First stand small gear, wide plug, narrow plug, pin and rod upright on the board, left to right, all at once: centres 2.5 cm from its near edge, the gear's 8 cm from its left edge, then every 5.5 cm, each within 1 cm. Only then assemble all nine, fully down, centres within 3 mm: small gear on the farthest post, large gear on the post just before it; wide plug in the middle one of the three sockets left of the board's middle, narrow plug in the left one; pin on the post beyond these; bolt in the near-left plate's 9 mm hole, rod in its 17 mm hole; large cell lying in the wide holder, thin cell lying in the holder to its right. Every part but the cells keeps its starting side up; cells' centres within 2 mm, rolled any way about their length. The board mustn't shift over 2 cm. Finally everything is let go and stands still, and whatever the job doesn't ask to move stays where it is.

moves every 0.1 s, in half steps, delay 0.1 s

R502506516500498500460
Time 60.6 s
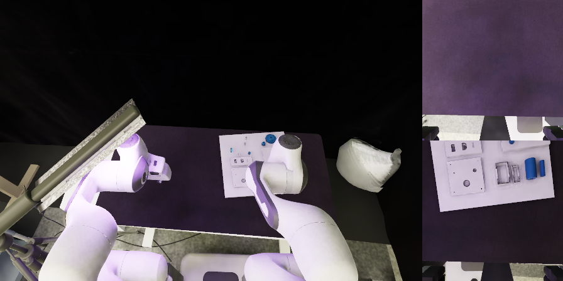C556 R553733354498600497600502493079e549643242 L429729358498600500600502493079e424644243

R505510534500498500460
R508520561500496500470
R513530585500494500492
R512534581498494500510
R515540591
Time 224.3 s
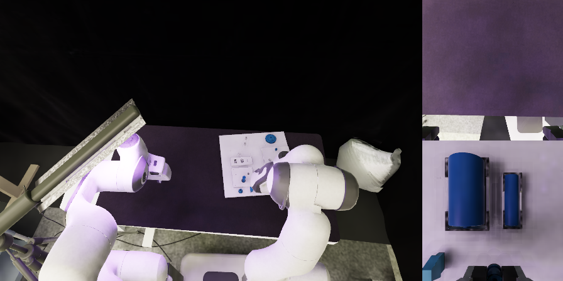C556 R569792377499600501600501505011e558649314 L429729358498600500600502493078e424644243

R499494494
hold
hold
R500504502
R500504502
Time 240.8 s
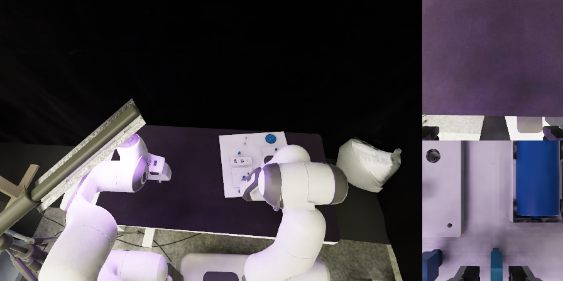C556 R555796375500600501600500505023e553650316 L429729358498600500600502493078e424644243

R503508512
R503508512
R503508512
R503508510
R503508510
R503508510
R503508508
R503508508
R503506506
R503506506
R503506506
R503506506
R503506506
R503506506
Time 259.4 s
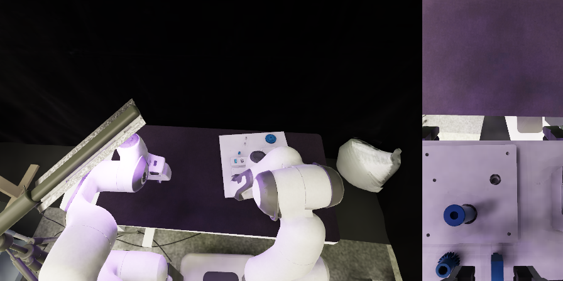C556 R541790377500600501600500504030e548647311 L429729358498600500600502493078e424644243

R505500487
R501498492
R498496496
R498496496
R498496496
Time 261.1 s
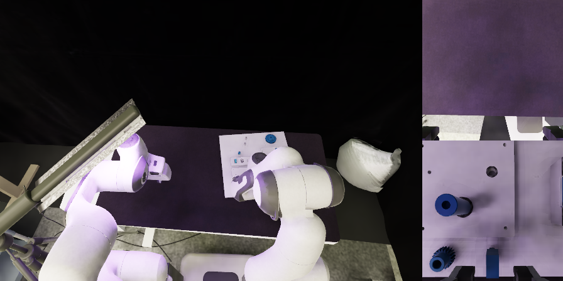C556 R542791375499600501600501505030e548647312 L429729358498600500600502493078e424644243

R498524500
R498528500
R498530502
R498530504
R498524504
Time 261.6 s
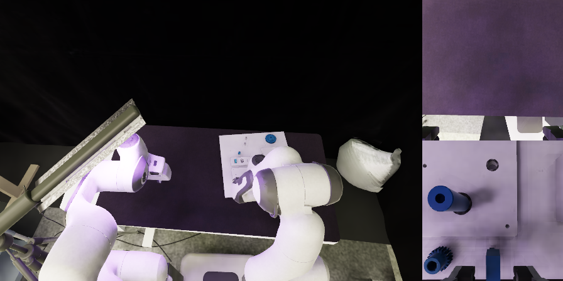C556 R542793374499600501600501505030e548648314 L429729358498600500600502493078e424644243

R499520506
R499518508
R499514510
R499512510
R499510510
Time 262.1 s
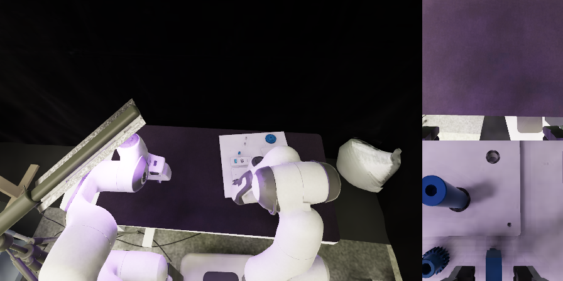C556 R542796374499600501600501505030e548649316 L429729358498600500600502493078e424644243

R499510512
R499508512
R499506510
R501504508
R501504506
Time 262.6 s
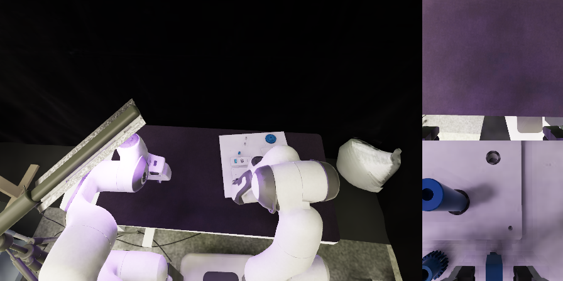C556 R542796374499600501600501505030e548650317 L429729358498600500600502493078e424644243

R501502506
R501502506
R501502506
R500502504
R500502504
R500502504
R500502504
R500502504
R500502504
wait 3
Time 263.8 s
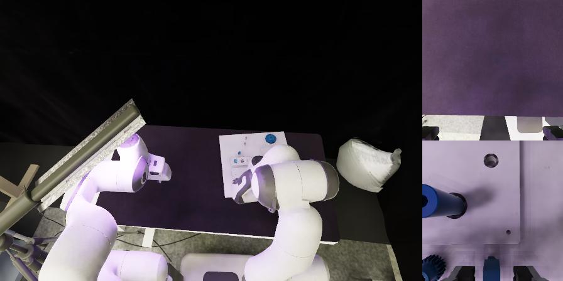C556 R542797375499600501600501505030e548650317 L429729358498600500600502493078e424644243

hold
hold
hold
hold
R500500498500500498470
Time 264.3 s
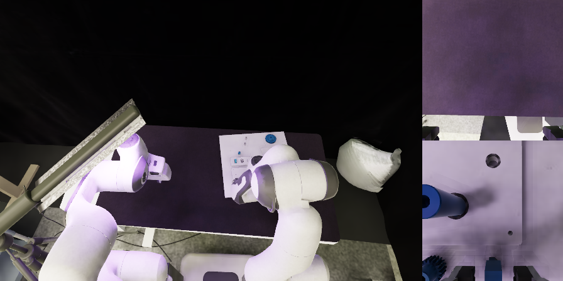C556 R542797375499600501600501505030e548650318 L429729358498600500600502493078e424644243

R500500498500500498470
R500498498500500500485
R498498498500500500489
R500498498500500500489
R500498498500500500489
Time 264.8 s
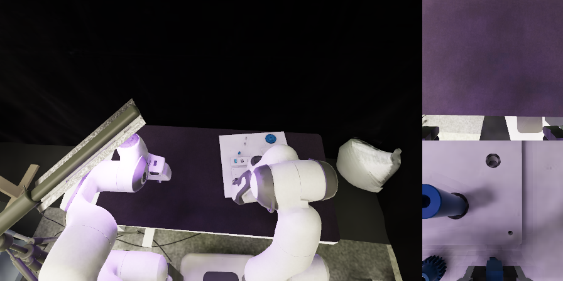C556 R542797375500600501600500505011e547650317 L429729358498600500600502493078e424644243

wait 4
R500488498
R500478498
R500458498
R500440498
R499444494
R499454490
R499470486
R498482482
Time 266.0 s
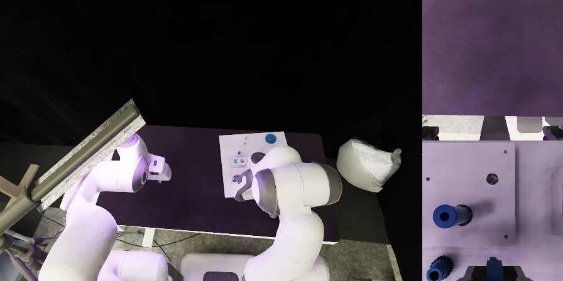C556 R542791377500600502600500505011e548648313 L429729358498600500600502493078e424644243

R498488480
R498488480
R498488482
R498488484
R498488484
R498488484
R498488484
R498488484
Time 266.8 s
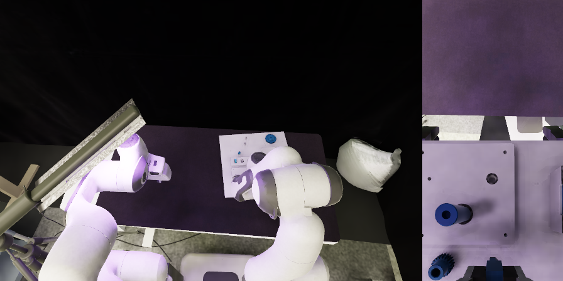C556 R542791377500600502600500505011e548647312 L429729358498600500600502493078e424644243

R499488486
R499488490
R501492494
R502496496
hold
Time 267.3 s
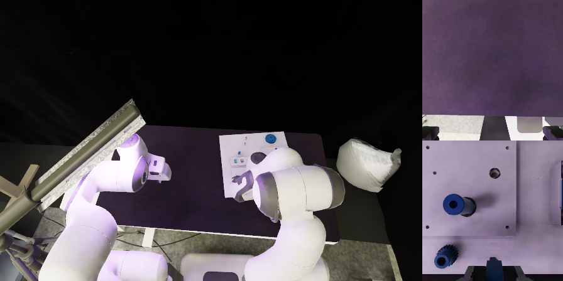C556 R541789375500600501600499506011e548646310 L429729358498600500600502493078e424644243

hold
hold
R502502502
R502502504
R502502502
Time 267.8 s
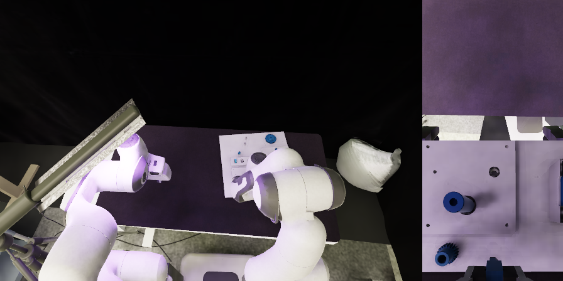C556 R542789375500600501600500505011e548646310 L429729358498600500600502493078e424644243

hold
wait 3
R500488504
R501472506
R498450522
R494432539
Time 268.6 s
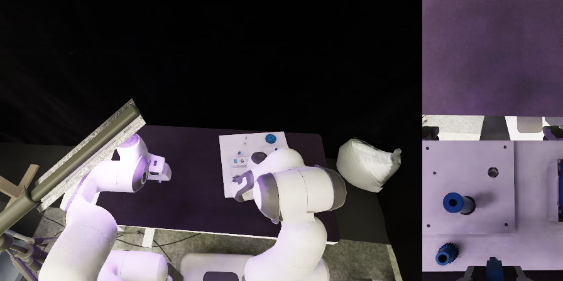C556 R542787375500600501600500504011e548645308 L429729358498600500600502493078e424644243

R489436567
R485450588
R485470590
R484490598
R482506602
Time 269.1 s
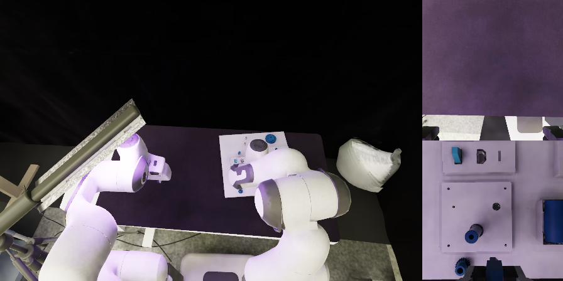C556 R540776386500600502600500505011e548644305 L429729358498600500600502493078e424644243

R480516604
R479524611
R477528615
R477528613
R477546611
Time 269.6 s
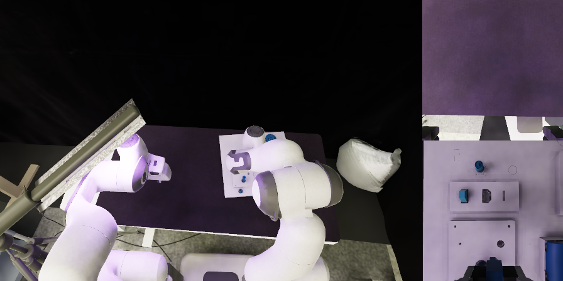C556 R537775401499600502600500505011e547648313 L429729358498600500600502493078e424644243

R478558603
R479568593
R485560568
R489562549
R491560535
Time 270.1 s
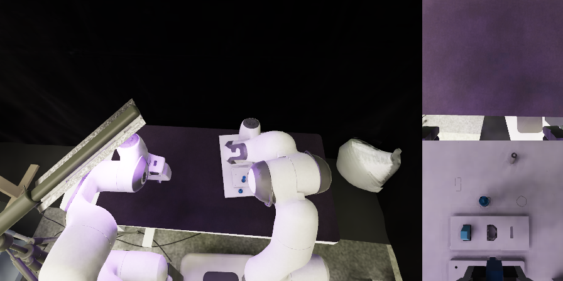C556 R535781414498600501600501506011e547655324 L429729358498600500600502493078e424644243

R495556529
R495552527
R495548527
R496538524
R496536524
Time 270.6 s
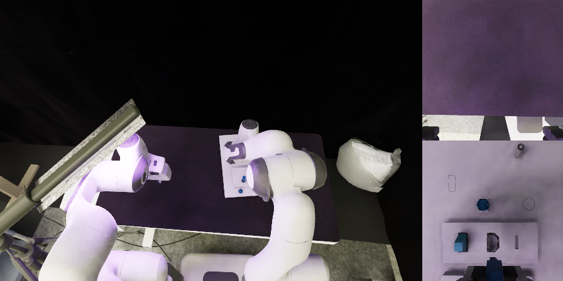C556 R534788415498600499600502506011e546659329 L429729358498600500600502493078e424644243

R496536522
R496538522
R496542522506500497490
R496538522506500495490
R496534522506500495490
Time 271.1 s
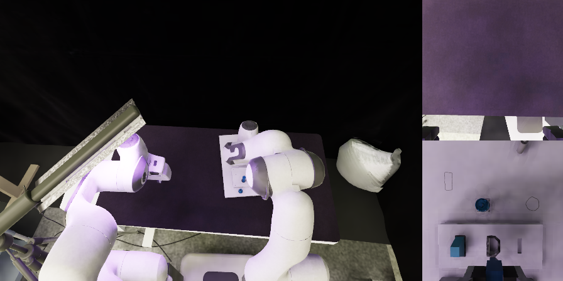C556 R534790415498600498600502505011e546661330 L429729358498600500600502493078e424644243

R498528522506500495490
R498524522506500495490
R498522522506500495490
R498522522506500495490
R498522522506500495490
R498522520506500495490
R498522520506500495490
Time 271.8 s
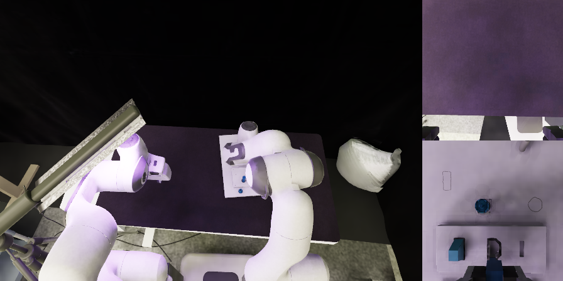C556 R534791416498600498600502506011e546662331 L429729358498600500600502493078e424644243

R500520518506500495490
R502518516504500496490
R504514516
R503514514
R503514514
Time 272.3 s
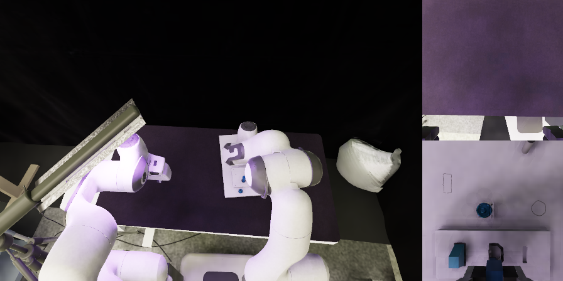C556 R533792417498600499600502506011e546663332 L429729358498600500600502493078e424644243

R503514512
R503514512
R503512512
R503512512
R503512512
R503512512
R503512512
R503512512
R501510508
R501508506
R500504504
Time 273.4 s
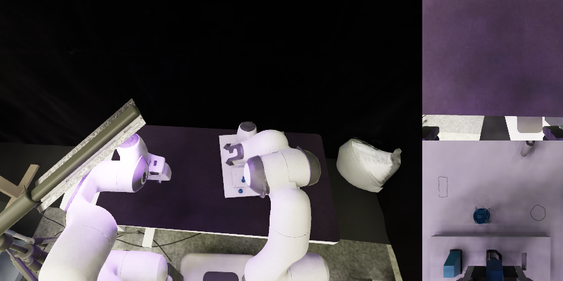C556 R534794418499600500600501506011e545664333 L429729358498600500600502493078e424644243

hold
hold
hold
hold
hold
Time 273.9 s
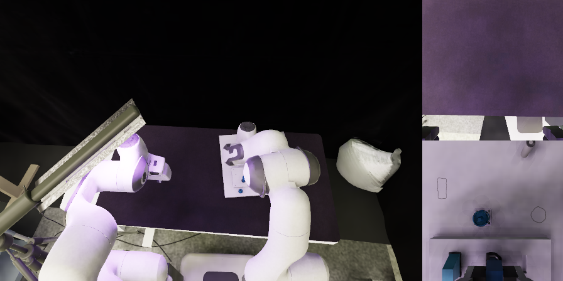C556 R534794418500600500600500506011e545664333 L429729358498600500600502493078e424644243

hold
R500502500
R500506498
R500508498
R500510500
R500510500
R500510500
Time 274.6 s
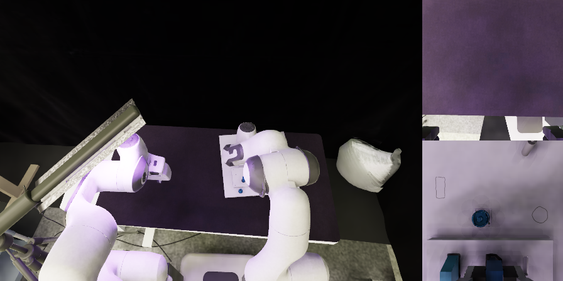C556 R534795418500600500600500506011e545665334 L429729358498600500600502493078e424644243

R500510500
R500510500
R500508502
R500504502
hold
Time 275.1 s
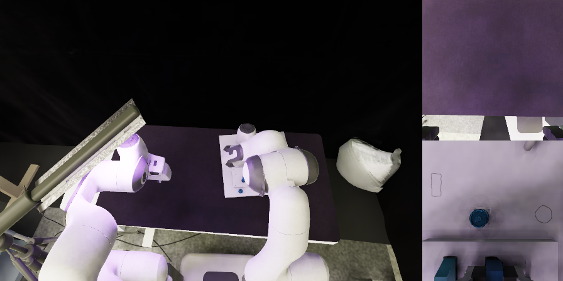C556 R534797418500600500600500506011e545666335 L429729358498600500600502493078e424644243

hold
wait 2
R500500500500500500514
R500500500500500500508
R500500500500500500508
hold
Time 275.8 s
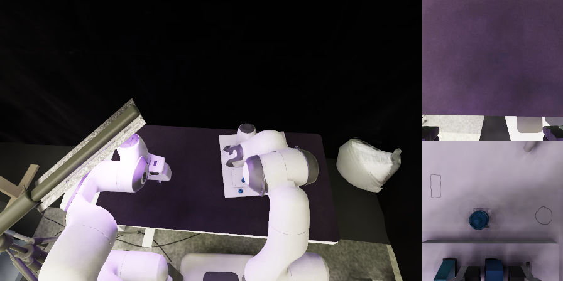C556 R534797418500600500600500506021e545666335 L429729358498600500600502493078e424644243

hold
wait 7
R500486500
R500472500
R499444494
R499420486
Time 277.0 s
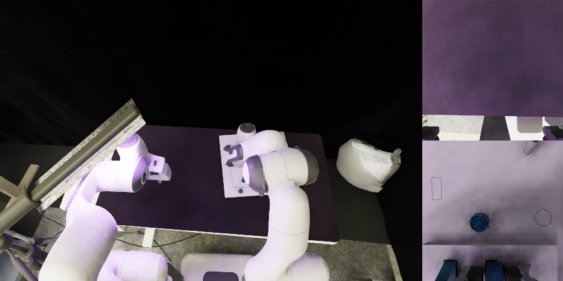C556 R534796419500600501600500506017e545665334 L429729358498600500600502493078e424644243

R497414454
R494416420
R492432400
R490450380494500501500
R489464372
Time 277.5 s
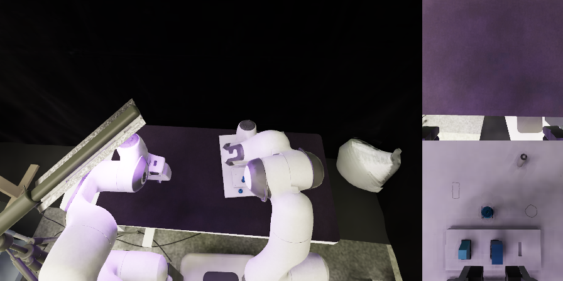C556 R532786414500600502600500506017e545658327 L429729358498600500600502493078e424644243

R489474374
R489480372
R489482372
R490482376
R490484376500502502516
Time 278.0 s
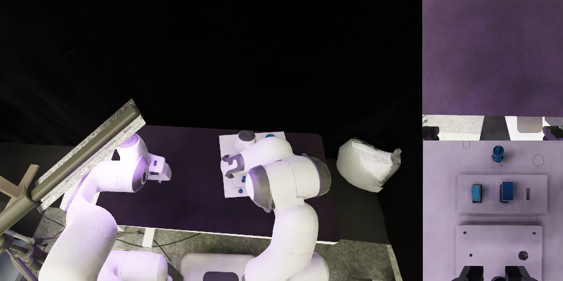C556 R530785396500600500600500506017e544651318 L429729358498600500600502493078e424644243

R490488380500502502516
R491490388500502502509
R495490412
R497498428
R498504442
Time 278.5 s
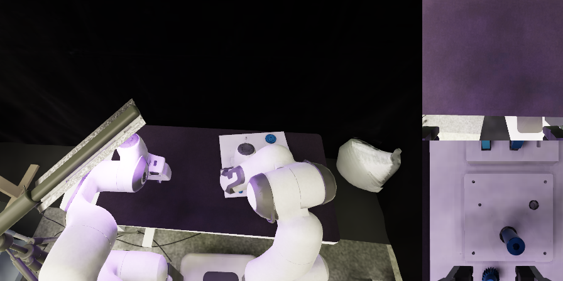C556 R529786382500600500600500506033e544647311 L429729358498600500600502493078e424644243

R499510450
R497512454
R498510460
R499512468
R500514476
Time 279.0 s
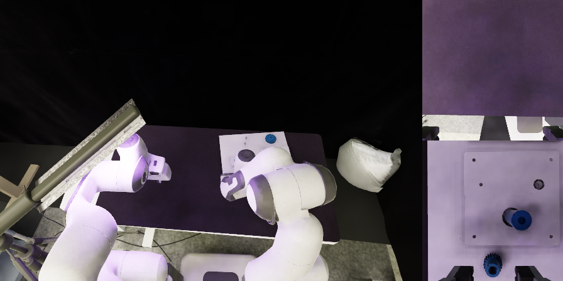C556 R528788377500600500600500505033e544647311 L429729358498600500600502493078e424644243

R500518480
R500522482
R500518484
R500514484
R503508486
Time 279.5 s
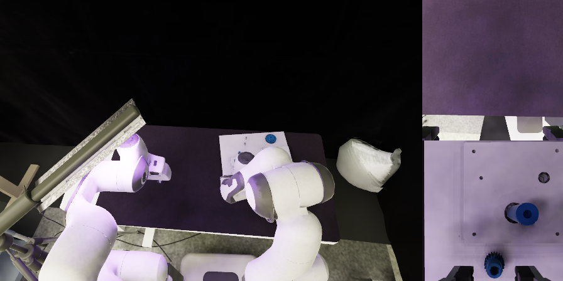C556 R528791376499600501600500505033e543648312 L429729358498600500600502493078e424644243

R503504486
R503502488
R503502488
R503502488
R503502488
R503502488
R503502488
R503502490
R501500492
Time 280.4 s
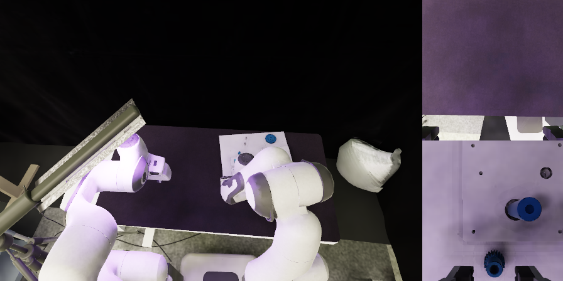C556 R528792375499600500600500505033e543648313 L429729358498600500600502493078e424644243

R502498496
hold
R500496500
R500496500
R500496500
R500496500
R500496500
R500496500
R500496500
R500496500
R500502500
R500510500
R500516500
R502522500
R502526498
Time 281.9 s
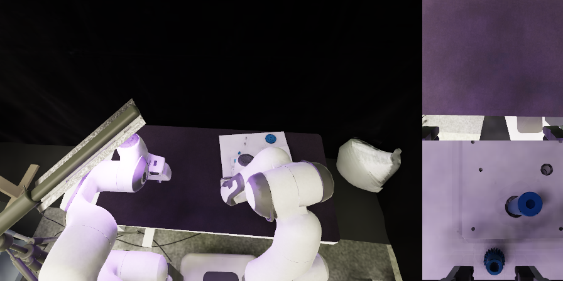C556 R528792375499600501600501505033e543648313 L429729358498600500600502493078e424644243

R502530500
R502532500
R500530502
R500528502
R500522504
